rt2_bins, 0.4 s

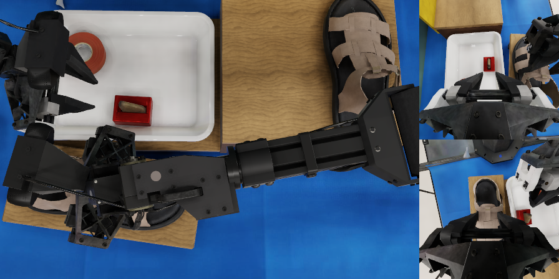R -94 172 126, 8 45 -89, 98 -18 0, 48. L 46 182 130, -2 -63 -77, -100 4 -1, 34. Camera -162 12 777, 21 -2 -98, 1 -100 2

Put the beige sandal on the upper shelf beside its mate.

0 128 128 128 128 128 128 109 128 138 140 124 128 128 119
